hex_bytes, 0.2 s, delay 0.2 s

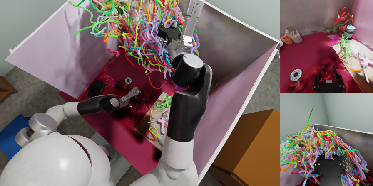R 102 505 401, -11 40 91, 97 25 0, 28. L -9 1058 248, 62 69 36, 50 0 -87, 56. Camera 1118, 0 97 26, 100 0 0

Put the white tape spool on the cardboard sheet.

800800800800800800FFF7FA6868268D17E273F16D
